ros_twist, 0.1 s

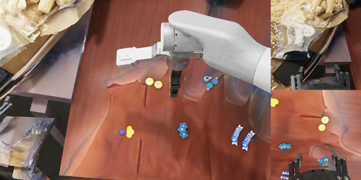R 464 -131 108, 0 0 -100, 98 -18 0, 69. L 464 314 201, 78 -23 -57, -29 -96 -1, 70. Camera 119 36 1151, 30 -6 -95, -19 -98 0

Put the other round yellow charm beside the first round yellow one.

finished: true
